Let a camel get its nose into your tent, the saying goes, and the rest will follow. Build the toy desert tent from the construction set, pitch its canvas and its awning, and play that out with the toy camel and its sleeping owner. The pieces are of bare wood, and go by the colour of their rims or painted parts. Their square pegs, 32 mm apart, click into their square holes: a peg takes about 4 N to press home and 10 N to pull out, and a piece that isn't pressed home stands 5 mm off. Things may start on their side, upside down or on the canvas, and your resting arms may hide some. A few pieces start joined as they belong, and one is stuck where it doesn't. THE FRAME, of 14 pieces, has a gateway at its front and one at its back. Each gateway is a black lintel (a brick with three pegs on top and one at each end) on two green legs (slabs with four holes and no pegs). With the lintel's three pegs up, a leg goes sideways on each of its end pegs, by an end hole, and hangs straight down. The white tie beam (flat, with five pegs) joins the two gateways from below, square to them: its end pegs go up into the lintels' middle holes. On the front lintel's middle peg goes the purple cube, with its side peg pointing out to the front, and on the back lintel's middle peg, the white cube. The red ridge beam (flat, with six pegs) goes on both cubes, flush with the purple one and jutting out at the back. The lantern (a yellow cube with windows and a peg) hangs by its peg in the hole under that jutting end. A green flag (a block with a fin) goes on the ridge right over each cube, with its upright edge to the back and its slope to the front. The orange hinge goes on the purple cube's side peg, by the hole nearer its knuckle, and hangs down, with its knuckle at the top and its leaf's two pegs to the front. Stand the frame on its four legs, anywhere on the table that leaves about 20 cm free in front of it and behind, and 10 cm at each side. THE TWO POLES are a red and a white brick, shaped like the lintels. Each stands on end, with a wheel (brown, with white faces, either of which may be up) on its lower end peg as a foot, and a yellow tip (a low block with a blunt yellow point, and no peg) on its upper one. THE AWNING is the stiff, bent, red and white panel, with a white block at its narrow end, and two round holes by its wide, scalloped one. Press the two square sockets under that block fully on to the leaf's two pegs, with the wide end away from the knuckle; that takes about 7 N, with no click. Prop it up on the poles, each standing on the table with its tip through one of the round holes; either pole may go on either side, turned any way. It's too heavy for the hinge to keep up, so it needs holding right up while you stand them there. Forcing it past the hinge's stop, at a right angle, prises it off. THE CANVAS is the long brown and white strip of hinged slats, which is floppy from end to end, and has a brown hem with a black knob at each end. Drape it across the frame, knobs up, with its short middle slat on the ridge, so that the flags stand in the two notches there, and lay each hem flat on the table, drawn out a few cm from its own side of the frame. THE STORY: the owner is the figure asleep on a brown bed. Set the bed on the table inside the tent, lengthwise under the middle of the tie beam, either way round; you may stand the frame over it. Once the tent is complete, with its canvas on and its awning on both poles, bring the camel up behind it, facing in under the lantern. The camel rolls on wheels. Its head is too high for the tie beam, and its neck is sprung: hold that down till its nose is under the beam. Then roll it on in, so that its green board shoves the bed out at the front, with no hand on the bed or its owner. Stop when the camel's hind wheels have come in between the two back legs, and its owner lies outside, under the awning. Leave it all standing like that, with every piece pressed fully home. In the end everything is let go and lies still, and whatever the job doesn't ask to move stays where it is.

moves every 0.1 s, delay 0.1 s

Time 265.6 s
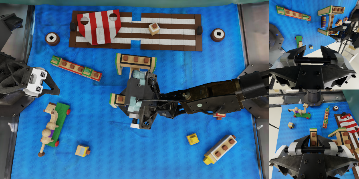C578 R489640273428568513513496599031 L446617274545589490588454487059

R501510499
R501511498
R501511498
R501511498
R501510498
R501510498
R501508499
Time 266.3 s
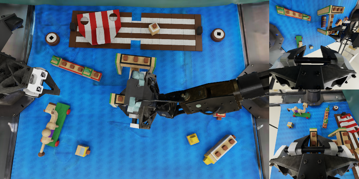C578 R489642273428568513513495599031 L446617274545589490588454487059

R501506498
R501506498
R501506498
R501506498
R501506498
R501504498
R500503499
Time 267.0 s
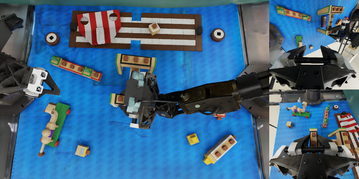C578 R489643274429569514514494599031 L446617274545589490588454487059

R500502498
R500502499
R500502498
R500502498
R500502498
R500502498
R500501498
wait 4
R500501499500500499516
R500500499500500500516
R500500499499500500513
R499498501
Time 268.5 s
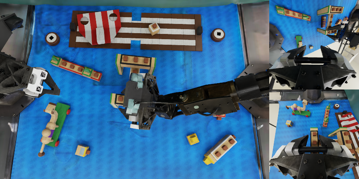C578 R489644273430570514513494599044 L446617274545589490588454487059

R499497502
R500497503
R499497503
R508484501
R517471499499501503500
R522459500498502505511
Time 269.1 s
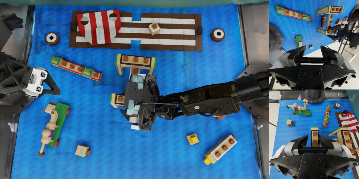C578 R491642272430570513513494599045 L446617274545589490588454487059

R523455502498502506511
R520453517498506506506
R517451528496510506500
R513459538496513505500
R511467544495515503500
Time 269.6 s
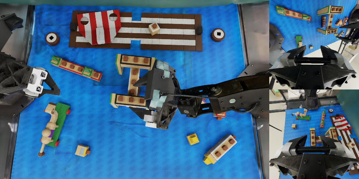C578 R499624277426565516520499598055 L446617274545589490588454487059

R510474545496515502500
R510478545496516501500
R510481546495516500500
R510484544495515499500
R510487544495515498500
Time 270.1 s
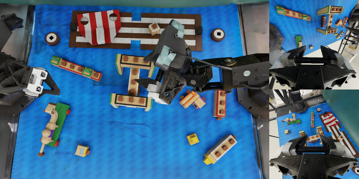C578 R504619294433569527540503592055 L446617274545589490588454487059

R511490545495516497500
R510492541495515498500
R509498541495514497500
R509504541494514495500
R507506539495513494500
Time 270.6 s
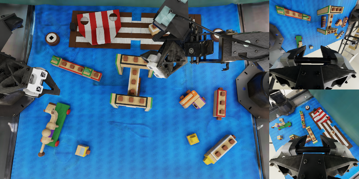C578 R509620309445577533557505582055 L446617274545589490588454487059

R509508540494514494500
R509509541493514494500
R509508537494513495500
R509510537494513495500
R509512537493513494500
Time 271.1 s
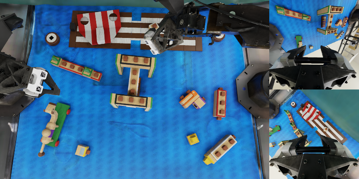C578 R513626323460585534572505570055 L446617274545589490588454487059

R508511534494512495500
R509514535493512495500
R508517535492511495500
R508517533493511495500
R508522530493510494500
